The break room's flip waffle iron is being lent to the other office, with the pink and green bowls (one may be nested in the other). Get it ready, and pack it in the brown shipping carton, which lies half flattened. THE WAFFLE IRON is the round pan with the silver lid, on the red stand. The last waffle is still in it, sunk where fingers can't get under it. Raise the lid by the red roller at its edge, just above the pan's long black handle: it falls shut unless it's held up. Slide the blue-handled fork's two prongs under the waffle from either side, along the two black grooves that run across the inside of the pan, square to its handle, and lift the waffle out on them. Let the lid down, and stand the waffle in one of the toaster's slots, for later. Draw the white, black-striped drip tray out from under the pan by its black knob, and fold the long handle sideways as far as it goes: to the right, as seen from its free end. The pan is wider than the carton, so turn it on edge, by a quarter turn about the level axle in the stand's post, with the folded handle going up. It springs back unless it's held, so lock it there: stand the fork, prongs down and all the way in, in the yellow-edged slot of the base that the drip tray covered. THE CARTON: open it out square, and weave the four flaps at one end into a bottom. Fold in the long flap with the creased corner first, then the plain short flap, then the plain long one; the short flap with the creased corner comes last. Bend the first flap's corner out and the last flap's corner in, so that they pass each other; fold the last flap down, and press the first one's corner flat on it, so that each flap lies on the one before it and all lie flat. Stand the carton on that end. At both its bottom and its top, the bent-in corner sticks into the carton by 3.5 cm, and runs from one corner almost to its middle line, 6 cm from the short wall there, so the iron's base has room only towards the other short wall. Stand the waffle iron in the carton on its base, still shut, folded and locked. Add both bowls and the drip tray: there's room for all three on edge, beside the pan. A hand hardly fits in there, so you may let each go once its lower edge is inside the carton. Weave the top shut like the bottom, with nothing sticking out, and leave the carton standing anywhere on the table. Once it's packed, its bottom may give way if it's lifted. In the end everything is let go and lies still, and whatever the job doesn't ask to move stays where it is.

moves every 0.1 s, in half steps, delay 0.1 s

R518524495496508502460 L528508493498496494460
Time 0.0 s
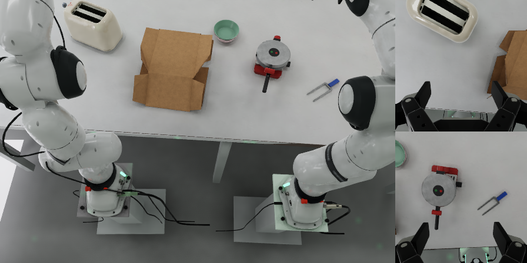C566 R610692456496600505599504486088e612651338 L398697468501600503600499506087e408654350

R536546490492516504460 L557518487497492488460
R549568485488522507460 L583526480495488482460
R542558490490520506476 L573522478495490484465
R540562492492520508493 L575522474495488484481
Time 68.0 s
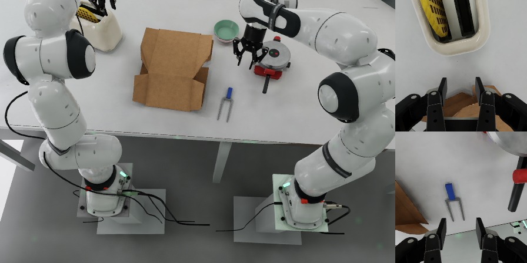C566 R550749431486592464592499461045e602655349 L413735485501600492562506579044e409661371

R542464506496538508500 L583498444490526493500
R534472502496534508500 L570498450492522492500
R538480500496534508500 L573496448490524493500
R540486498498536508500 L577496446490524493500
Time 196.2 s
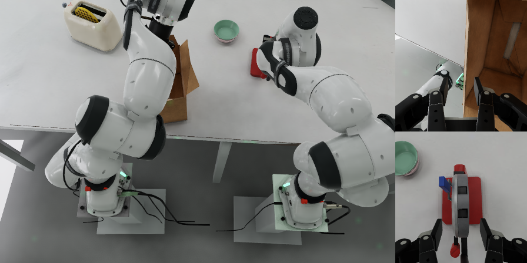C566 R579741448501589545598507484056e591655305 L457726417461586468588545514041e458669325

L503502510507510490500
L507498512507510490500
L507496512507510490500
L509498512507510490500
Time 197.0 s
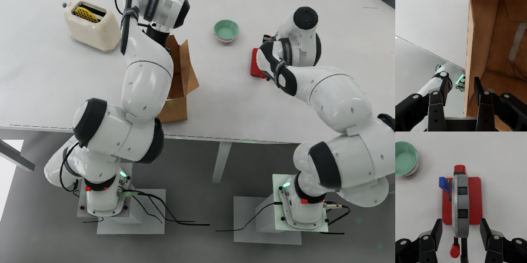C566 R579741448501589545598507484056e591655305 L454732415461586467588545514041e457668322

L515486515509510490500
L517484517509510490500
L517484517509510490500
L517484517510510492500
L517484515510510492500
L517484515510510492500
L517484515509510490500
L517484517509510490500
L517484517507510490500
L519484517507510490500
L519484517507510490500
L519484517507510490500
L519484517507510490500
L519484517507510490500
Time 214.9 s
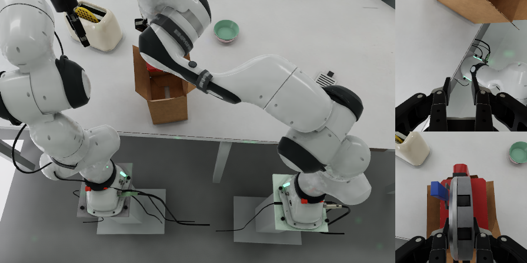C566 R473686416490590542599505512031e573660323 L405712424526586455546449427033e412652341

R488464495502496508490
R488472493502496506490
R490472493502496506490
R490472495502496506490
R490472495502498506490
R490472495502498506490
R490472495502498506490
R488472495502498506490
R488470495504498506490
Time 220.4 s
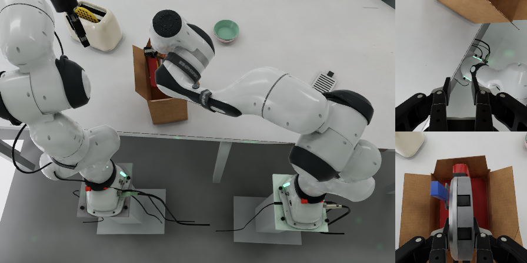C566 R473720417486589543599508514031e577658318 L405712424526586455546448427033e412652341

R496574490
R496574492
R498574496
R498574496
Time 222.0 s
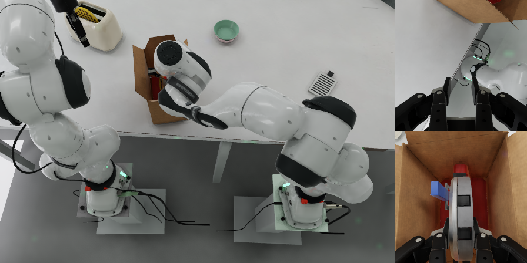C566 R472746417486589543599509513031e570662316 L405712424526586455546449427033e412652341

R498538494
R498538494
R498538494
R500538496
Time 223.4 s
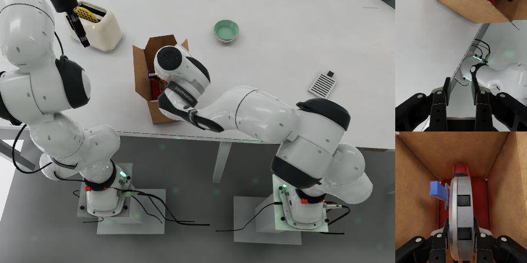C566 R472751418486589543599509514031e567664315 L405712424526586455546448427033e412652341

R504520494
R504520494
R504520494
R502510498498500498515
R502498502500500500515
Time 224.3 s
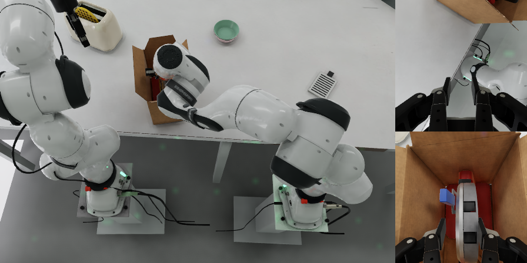C566 R469748419483588545598512515046e568664315 L405712424526586455546449427033e412652341

R526438465494502492500
R526406461494502492500
R526378463492502490500
R530370468490502491500
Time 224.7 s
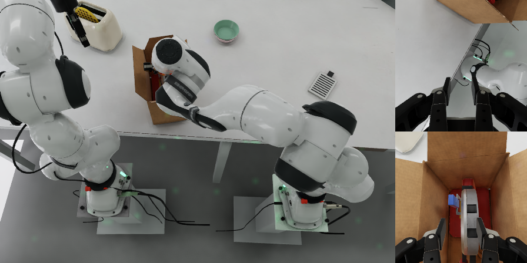C566 R469735418482586547598512515046e570662313 L405712424526586455546449427033e412652341

R556406493492492490500
R577442516496482490500
R587486524496478490500
R593526527495472488500
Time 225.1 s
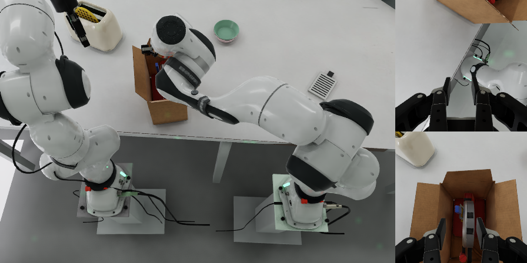C566 R472713420480584550597511520046e577659313 L405712424526586455546449427033e412652341

R592554531497468490500
R586572530499468488500
R586580532501466488500
R586582532501464488500
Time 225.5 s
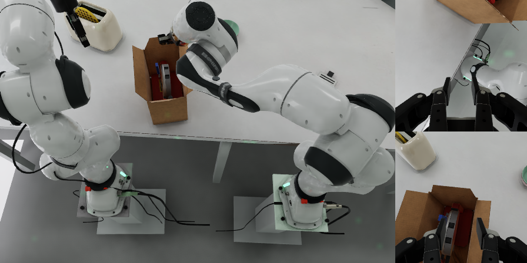C566 R483708429473581552593508535046e587655314 L405712424526586455546449427033e412652341

R580580528499466490500
R582580528499466490500
R580582530499464490500
R573586524499466490500
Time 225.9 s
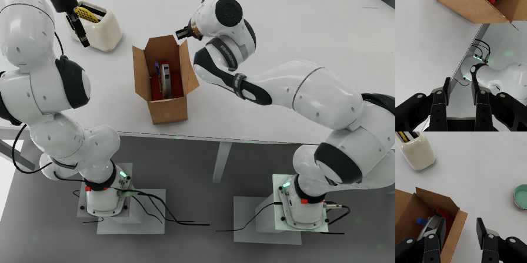C566 R494708438466577554586502551046e592653314 L405712424526586455546449427033e412652341

R573592526497464490500
R571598526497464490500
R563600525496464490500
R561608525497464488500
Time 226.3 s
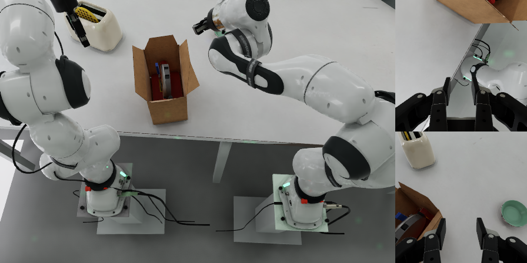C566 R506707447458573554576496565046e597652316 L405712424526586455546449427033e412652341

R559614525497462488500
R553618521496464490500
R551626521496462490500
R549634522496462490500
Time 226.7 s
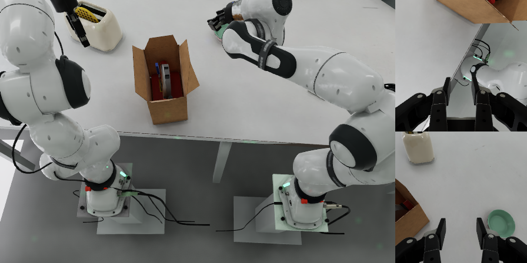C566 R517710455451570552564488576046e601651320 L405712424526586455546449427033e412652341

R547640522496462490500
R526630505492472490500
R520634501492472490500
R514636499492468492500
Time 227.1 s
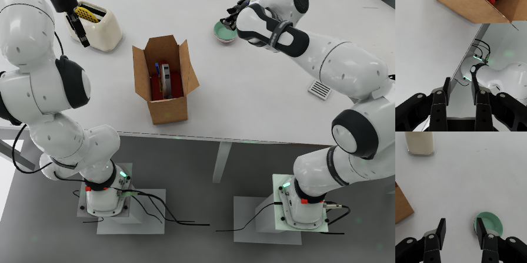C566 R528716464446568550553482583046e604650327 L405712424526586455546449427033e412652341

R520640505494464492500
R514632499490470493500
R512636501488468493500
R508636502490466495500
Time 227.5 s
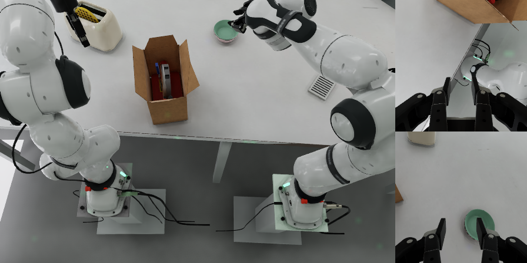C566 R535724469443567548543475587046e604651332 L405712424526586455546449427033e412652341

R512642505492462496500
R506632500488466497500
R508634504488466497500
R510634503490464499500
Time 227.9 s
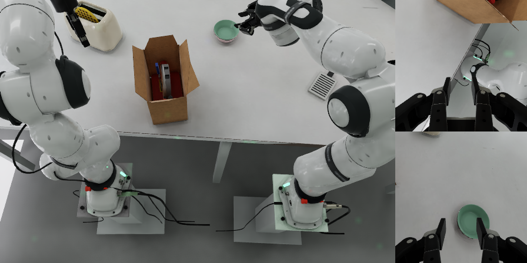C566 R542732475439566544532469590046e605652340 L405712424526586455546449427033e412652341

R514638507492462498500
R506628498488468501500
R506630500488466501500
R504632500490464501500
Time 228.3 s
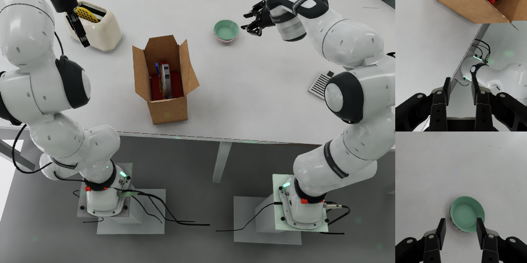C566 R550741481436566540520465591046e606654348 L405712424526586455546449427033e412652341

R508638504492462500500
R498626494488468503500
R484628493486472503500
R467624488486474505500
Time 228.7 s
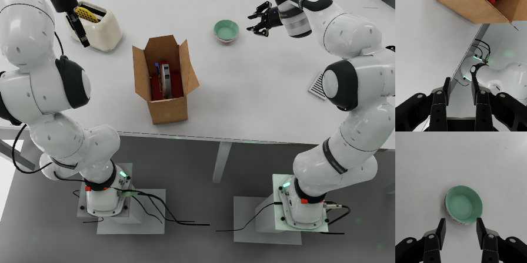C566 R556749487433566535509460591046e607658357 L406712424526586455546449427033e412652341

R459622484486474505500
R459616478484478505500
R453608472482482505500
R448600465482484505500
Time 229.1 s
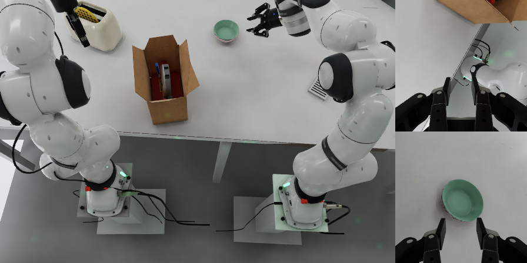C566 R556756491432566532503458591046e607661364 L406712424526586455546449427033e412652341

R444594459482486505500
R442590455482486505500
R440590453482488505500
R440590453482488505500
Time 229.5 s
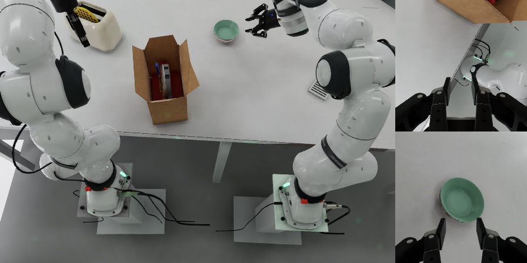C566 R555758493431565532502458591046e607663367 L406712424526586455546449427033e412652341

R442592455482488503500
R446592455482488503500
R450588454482490503500
R454586454482490503500
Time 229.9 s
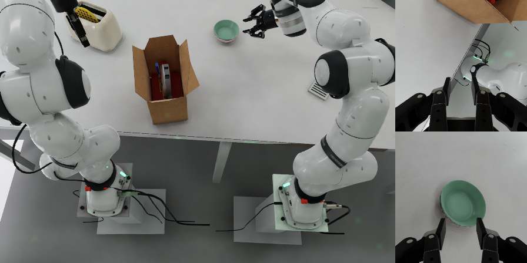C566 R553760493430565531501458591046e607664368 L406712424526586455546449427033e412652341

R456584454482490503500
R458582452482490501500
R458582452482490501500
R457582450482490501500
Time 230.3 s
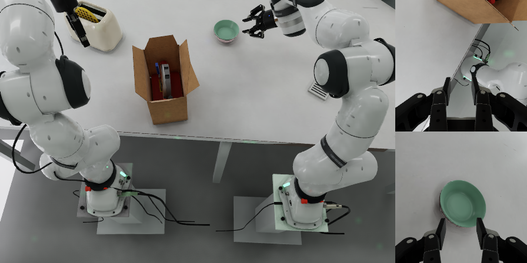C566 R552760494430565531501458591046e606665369 L406712424526586455546449427033e412652341

R457582450482490501500
R457582450482490501500
R457582450482490501500
R457582450482490501500
R464576454484492501500
R478554463488494501500
R493524478494496500500
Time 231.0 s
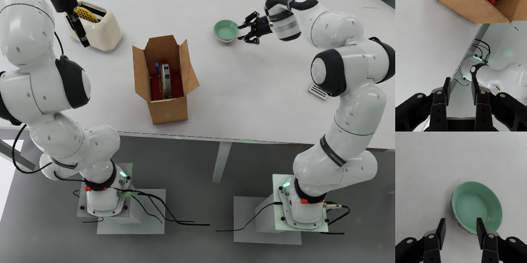C566 R547769490429566525498463593046e605666372 L406712424526586455546449427033e412652341

R501500488
R503490490
R503490490
R503490490
R503490490
R503490490
R503490490
R503490490
R503492490
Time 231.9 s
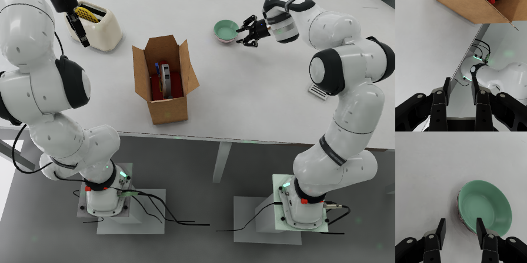C566 R547771489429566523498465594046e605667373 L406712424526586455546449427033e412652341

R505496490
R506500492
R506504492
R502504496
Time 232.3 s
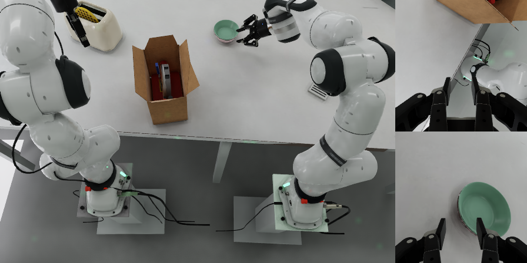C566 R547770488429566523498465594046e605667372 L406712424526586455546449427033e412652341

R502504498
R500502498
hold
R486512501498500500492
R472522505496500500492
R460532508496500500493
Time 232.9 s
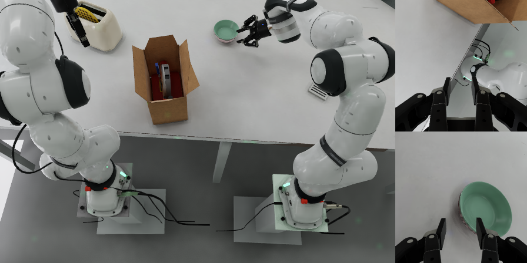C566 R547770487429566523498465594042e605667372 L406712424526586455546449427033e412652341

R455540514
R463540518
R465540528
R468538536500506500500
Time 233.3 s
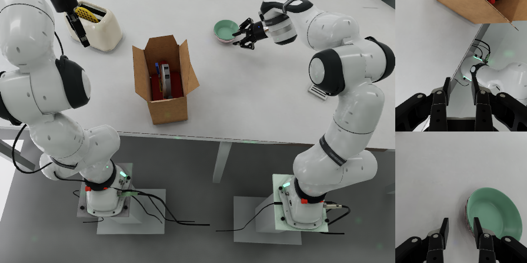C566 R542773485428566520495467594038e604667373 L406712424526586455546449427033e412652341

R468536538500508500500
R472532535502508500500
R474530535502508500500
R474528535502508500500
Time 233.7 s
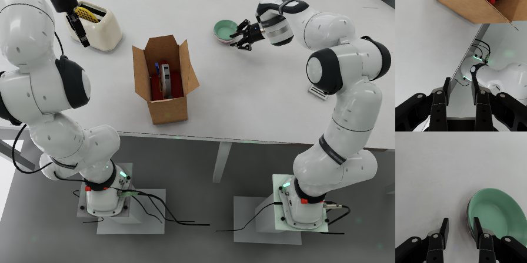C566 R540776486428567520495467594038e603669375 L406712424526586455546449427033e412652341

R474528535502506500500
R472528535500506500500
R472530535500506500500
R476528533500508500500
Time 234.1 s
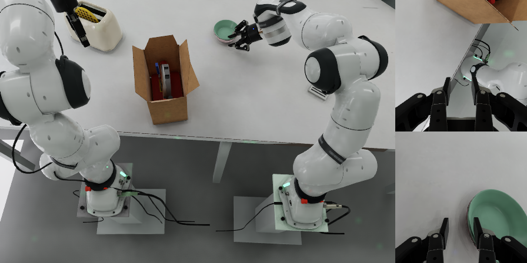C566 R538777487428567519495467594038e603670376 L406712424526586455546449427033e412652341

R480524531500508500500
R484520531500508500500
R485516529502508500500
R485516529502508500500
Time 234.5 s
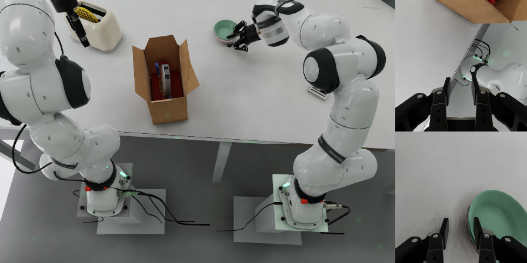C566 R537778487428567519495467594038e602671377 L406712424526586455546449427033e412652341

R485516527500508502500
R485516527500508502500
R485516527500508502500
R485516527500508500500
R485518527500506500500
R485518527500506500500
R485518527500506500500
R485518527500506500500
R485518527500506500500
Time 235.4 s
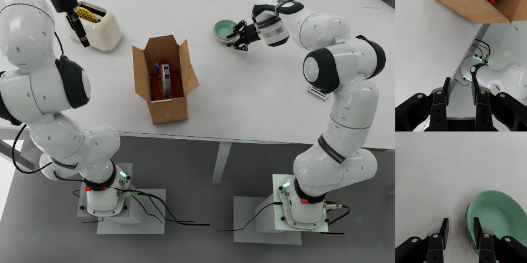C566 R537778488428567520495467594038e602672378 L406712424526586455546449427033e412652341

R487516523500506500500
R491512518
R495506510
R498498506
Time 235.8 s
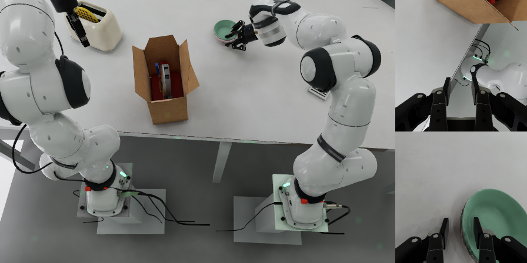C566 R535781490429567521496467594038e601674380 L406712424526586455546449427033e412652341

R500494504
R502494502
R502494500
R502496500
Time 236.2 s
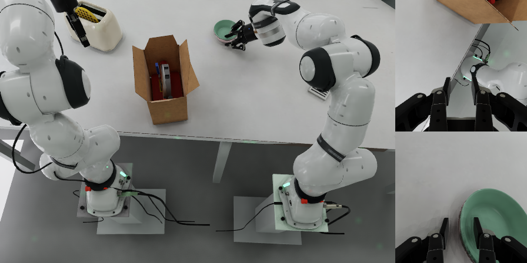C566 R535781491429567521497467594038e601674380 L406712424526586455546449427033e412652341

R502496500
R502496500500504502462
R502496500500504502462
R502496500500502502464
R502498498500502500481
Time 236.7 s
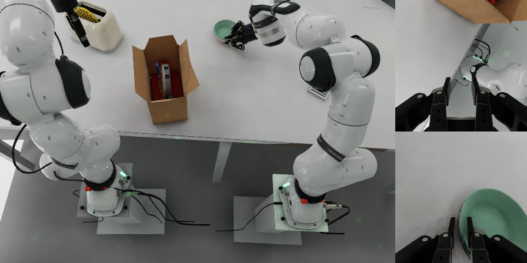C566 R535781491429566522498467594014e601674380 L406712424526586455546449427033e412652341

R504500496500500500492
R504502494500500500492
R504502494500500500492
R504502494
R504502494
R504502494
R504502494
R504502494
R504502494
R504476494
R504452494
R499416488496504500492
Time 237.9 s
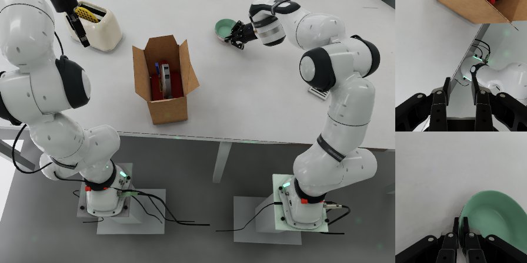C566 R535780492428566522498466594008e601674380 L406712424526586455546449427033e412652341

R493384482492508502492
R480354465480516503492
R467340446472522503492
R458336430466526502492
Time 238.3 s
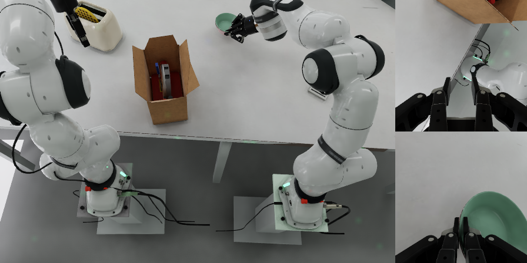C566 R533767492428565524506471596008e601670375 L406712424526586455546449427033e412652341

R458338424464528502492
R460342422462530502492
R466346426460532504492
R470350429460532504492
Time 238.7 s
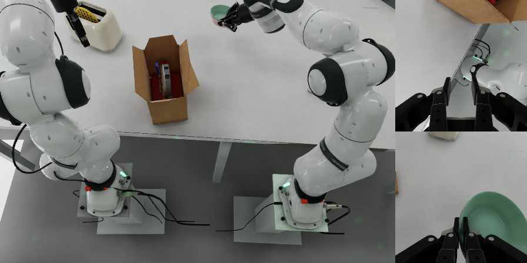C566 R524744484430567524522488597008e600661362 L406712424526586455546449427033e412652341

R472352431460532502492
R473352433462532502492
R471350437462534502492
R467352440462534504492
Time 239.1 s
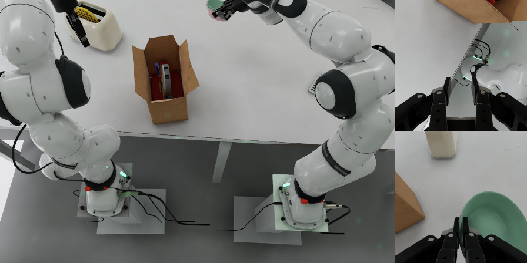C566 R517724476431569522538508592008e601656352 L406712424526586455546449427033e412652341

R465358442460534504492
R465378444460536504492
R465398446460536502492
R463422446460538502492
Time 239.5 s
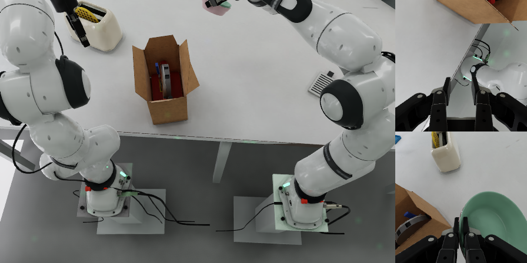C566 R509704467432570521553527580008e601654345 L406712424526586455546449427033e412652341

R463438444460538502493
R463454444460538502493
R463462444460538502493
R465470444460538500493
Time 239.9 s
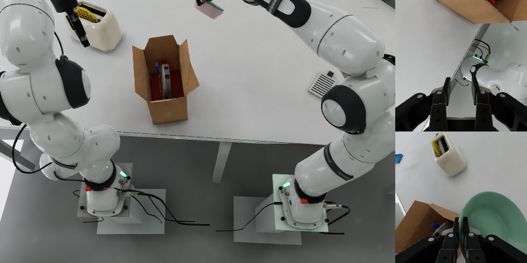C566 R501697459433572518565545562008e601653342 L406712424526586455546449427033e412652341

R465474444460538500493
R467478442460538500493
R467480442462538502493
R467482444462538502493
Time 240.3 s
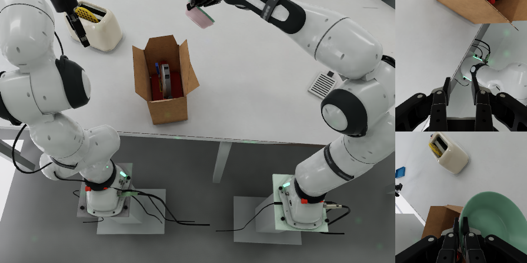C566 R493696451434573515572558538008e600653341 L406712424526586455546449427033e412652341

R469482443462538500493
R469484443462540500493
R469484443462540500493
R469484443462540500493
